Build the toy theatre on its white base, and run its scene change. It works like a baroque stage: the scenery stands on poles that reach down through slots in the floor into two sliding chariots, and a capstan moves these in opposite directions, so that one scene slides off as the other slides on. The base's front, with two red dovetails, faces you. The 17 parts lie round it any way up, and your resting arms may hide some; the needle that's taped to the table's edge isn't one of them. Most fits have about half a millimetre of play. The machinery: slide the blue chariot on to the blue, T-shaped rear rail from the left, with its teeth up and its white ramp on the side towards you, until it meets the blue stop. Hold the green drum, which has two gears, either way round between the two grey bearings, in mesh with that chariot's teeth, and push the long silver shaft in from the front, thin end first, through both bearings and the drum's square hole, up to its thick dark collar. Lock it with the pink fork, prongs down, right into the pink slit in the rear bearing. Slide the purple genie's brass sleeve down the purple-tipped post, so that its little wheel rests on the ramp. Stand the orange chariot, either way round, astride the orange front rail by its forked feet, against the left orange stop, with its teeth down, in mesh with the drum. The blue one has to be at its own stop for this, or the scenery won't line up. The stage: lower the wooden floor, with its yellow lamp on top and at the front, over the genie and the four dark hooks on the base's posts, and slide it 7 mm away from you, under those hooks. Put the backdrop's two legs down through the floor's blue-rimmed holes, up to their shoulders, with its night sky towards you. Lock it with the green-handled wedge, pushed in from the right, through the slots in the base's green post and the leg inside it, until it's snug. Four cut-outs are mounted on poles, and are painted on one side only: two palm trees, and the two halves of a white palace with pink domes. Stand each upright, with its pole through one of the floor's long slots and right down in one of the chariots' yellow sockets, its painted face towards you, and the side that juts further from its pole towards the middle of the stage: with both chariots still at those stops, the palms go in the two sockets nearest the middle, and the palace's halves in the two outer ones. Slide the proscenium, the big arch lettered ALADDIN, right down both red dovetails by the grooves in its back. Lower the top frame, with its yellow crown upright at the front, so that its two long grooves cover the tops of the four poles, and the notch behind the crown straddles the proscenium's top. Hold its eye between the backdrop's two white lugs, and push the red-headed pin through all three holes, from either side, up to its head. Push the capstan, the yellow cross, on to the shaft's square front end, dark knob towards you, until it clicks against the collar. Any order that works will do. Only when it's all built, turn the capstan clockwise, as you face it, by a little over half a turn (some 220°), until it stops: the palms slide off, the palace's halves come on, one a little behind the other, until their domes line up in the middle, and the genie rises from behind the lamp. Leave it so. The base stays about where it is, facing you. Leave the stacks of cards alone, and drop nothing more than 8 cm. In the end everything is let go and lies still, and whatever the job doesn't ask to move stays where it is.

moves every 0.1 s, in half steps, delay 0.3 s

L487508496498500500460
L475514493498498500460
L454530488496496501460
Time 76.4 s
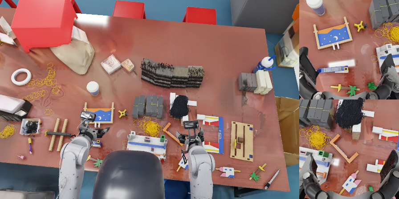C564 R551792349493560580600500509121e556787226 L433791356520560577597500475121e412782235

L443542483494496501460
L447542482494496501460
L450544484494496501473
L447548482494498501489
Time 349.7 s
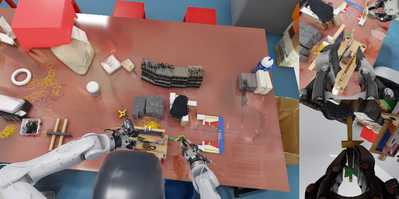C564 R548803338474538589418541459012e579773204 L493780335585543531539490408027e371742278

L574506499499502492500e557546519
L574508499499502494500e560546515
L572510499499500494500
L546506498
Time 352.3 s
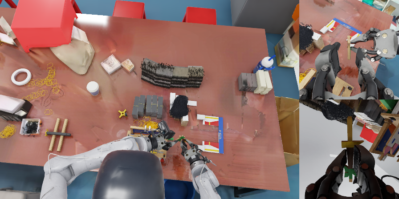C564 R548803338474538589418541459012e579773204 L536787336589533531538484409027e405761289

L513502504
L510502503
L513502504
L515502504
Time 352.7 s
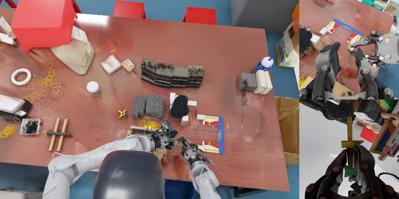C564 R548803338474538589418541459012e579773204 L539789338589533531538484409027e408761290

L515502504
L510502503
L506500503
L504498501
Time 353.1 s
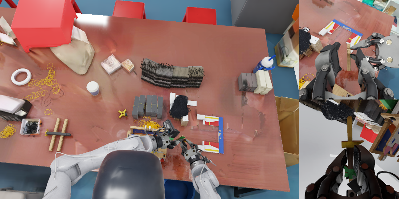C564 R548803338474538589418541459012e579773204 L542789338589533531538484409027e411761290

L502498502500500502473
L502498500500500502473
L502496500500500500485
L502496500500502500495
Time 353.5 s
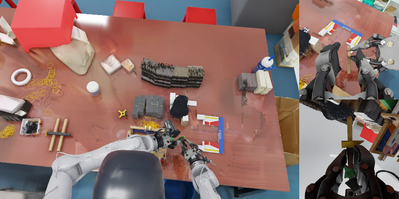C564 R548803338474538589418541459012e579773204 L542790339589533531538484409021e412761290

L502496500500502500495
L502496500500500500495
hold
hold
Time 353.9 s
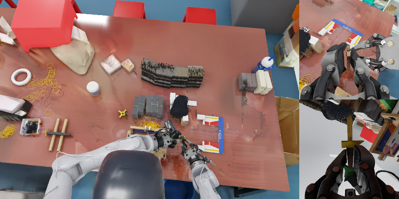C564 R548803338474538589418541459012e579773204 L543790339589534531537484409006e412761291

hold
hold
hold
hold
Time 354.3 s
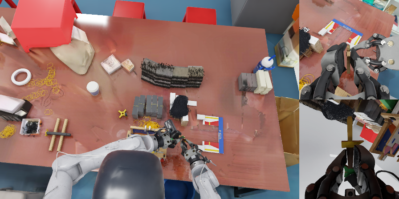C564 R548803338474538589418541459012e579773204 L543790339589534531538484409006e412761291

R500500500500500500514
R500500500500500500513
R500500500500500500511
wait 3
R503498494
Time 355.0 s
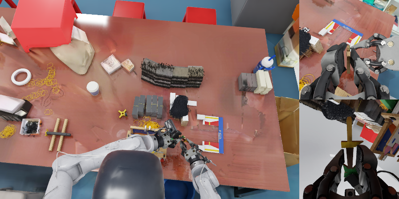C564 R548803338474538589418541459021e579772204 L543790339589534531538484409006e412761291

R504496485
R508488471
R513480460
R528478452
R538482451
R528490468
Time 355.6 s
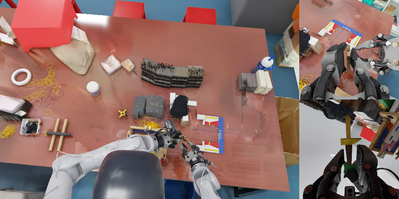C564 R550802334474538589418540459021e580770200 L543789338589534530537484409006e412761291

R528494478
R530492482
R534494482
R526494485
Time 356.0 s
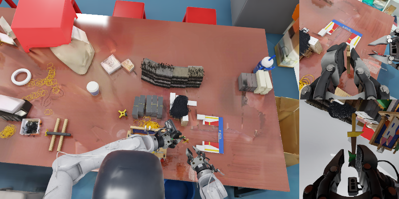C564 R555799327474538589418540459021e582764192 L543789338589534530537484409006e412761291

R521494487
R513494492
R511496495
R509496495
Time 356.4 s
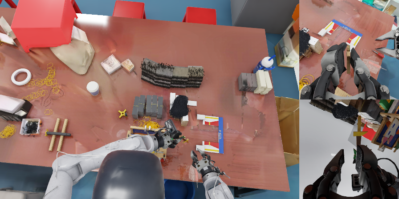C564 R561798324474538589418540459021e582760189 L543789338589534531537484409006e412761291

R511496495
R513498494
R513498494
R510500497
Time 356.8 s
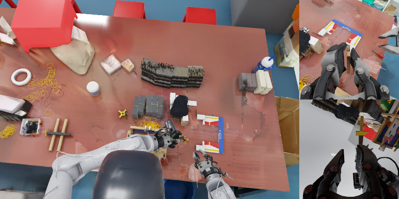C564 R563797322474538589418540459021e583759188 L543789338589534531537484409006e412761291

R504500498
hold
hold
hold
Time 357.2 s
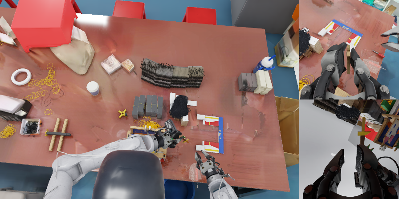C564 R565797321474538589418540459021e583758187 L543789338589534531537484409006e412761291

hold
L492498499502504502495
L483496496503508506495
L465492490503516512495
L454488484502522518495
L442490487505524522495
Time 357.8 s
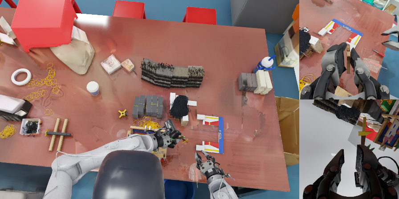C564 R565797321474538589418540459021e583757187 L542790339589535530536485408006e411760291

L439490483507526521495
L437496484505528522495
L437500482505528522495
L436504486505526522495e470472506
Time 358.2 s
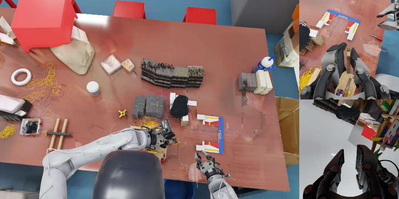C564 R565797321474538589418541459021e583757187 L532789335587546516523491403006e404754294

L439506483505526522495e476478503
L465500492503516512495
L473502493503512510495
L470510488502514512495
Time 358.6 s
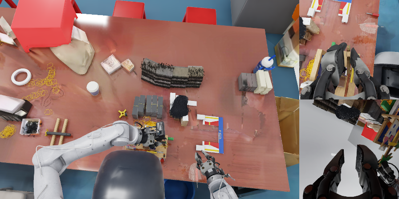C564 R565797321474538589418541459021e583757187 L518791332580560501504496400006e397747296

L468510490501514510495
L479506495501510506495
L484510498501506506495
L489512495501506506495
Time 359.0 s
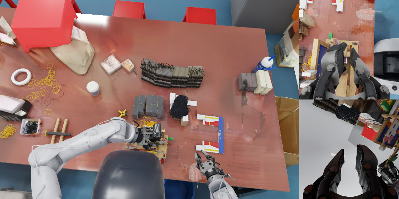C564 R565797321474538589418541459021e583757187 L512792330575566495496498400006e395745297

L489512495501504504495
L492512497502504502495
L491510495500504502495
L495514495
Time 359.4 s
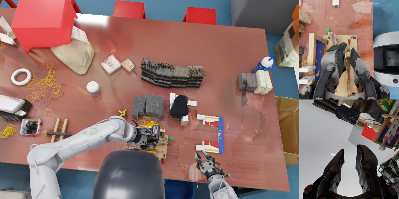C564 R565797321474538589418541459021e583757187 L509794329572569491490498401006e394743297

L498514496
L499510496
L501504496
L501502496
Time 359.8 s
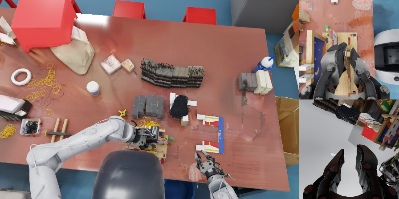C564 R565797321474538589418541459021e583757187 L507796329571570491488499401006e393743297

L501502496
L501502496
L501500496
L501500496
L501500496
L501500496
L501500496
L501500496
L501500496
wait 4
L502508500502500502495
L502514500
L500514500
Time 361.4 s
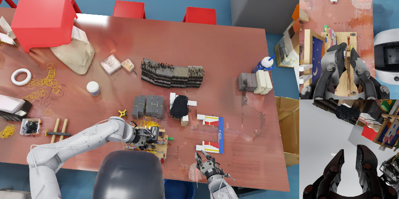C564 R565797321474538589418541459021e583757187 L507797329571570490488498401006e393744297

L498510502
L499508504
L498506502
L498508502
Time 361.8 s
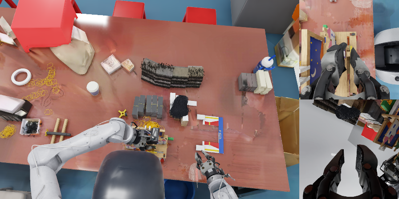C564 R565797321474538589418541459021e583757187 L507799328570570491488499401006e394744297

L498512502
L499516504
L500516502
L500512502
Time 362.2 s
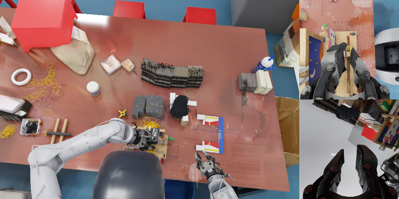C564 R565797321474538589418541459021e583757187 L507800328570570491488499401006e394745296

L500506502
hold
hold
hold
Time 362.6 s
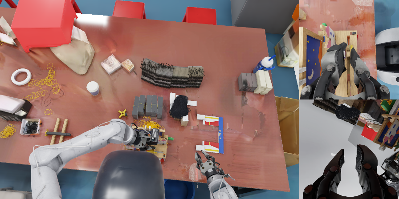C564 R565797321474538589418541459021e583757187 L507802328570570491488499401006e394746296

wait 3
L498510502
L498516500
L498520500
L500516500
L500510500
L500510500
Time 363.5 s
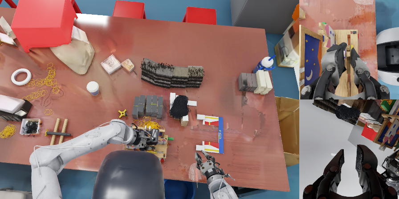C564 R565797321474538589418541459021e583757187 L507805329570570491488499401006e395747296

L500512500
L500514500
L500508500
hold
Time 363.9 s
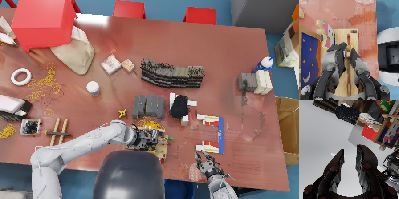C564 R565797321474538589418541459021e583757187 L507807329570570491488499401006e395747296

hold
hold
hold
R502504504496498497530 L500500500500500502514
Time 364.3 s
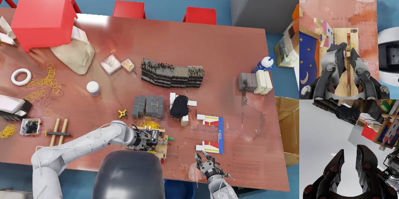C564 R565797321474538589418541459021e583757187 L507808329570571491488499401006e396748295

R503508506491494493530 L500500500500500502513
R508514513484488488520 L496494501500500500510
R512522517480486482505 L490488503
R517526522477484479500 L474472505
R513530523475480477500 L463458507
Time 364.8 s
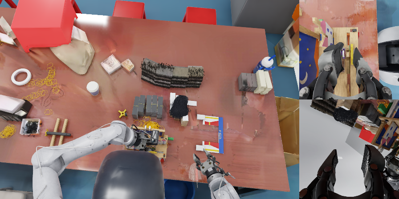C564 R565798322473542587420541456046e585757188 L507809328570571491488499401017e396748295

R515530522475482479500 L449452508499494496500
R513526521478484483500 L442454507499488492500
R510522517484488486500 L446462507497488492500
R512522517486488486500 L444470503495484489500
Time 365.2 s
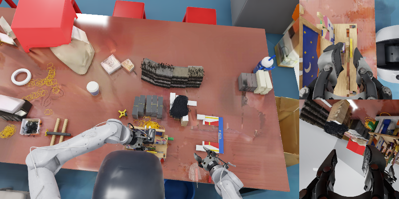C564 R568805325470562573433541438049e596756200 L501803329570571491488498401017e390745294

R510526515482488484500 L438472504494480487500
R512524517482488484500 L430478503494478487500
R512524517482488484500 L432476503494478487519e442486439
R514528518482488484500 L428480503492478487519e446484436
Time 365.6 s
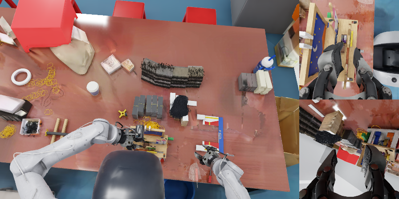C564 R569810327471574561443538427049e603753211 L490796330576565496498496400017e379741287

R512524519484488486500 L432482503492480485512
R510526519484488486500 L430486503494478487500
R510528519482488486500e502504562 L428486503494478487500
R506526519482488488500e500502563 L432488503492478487500
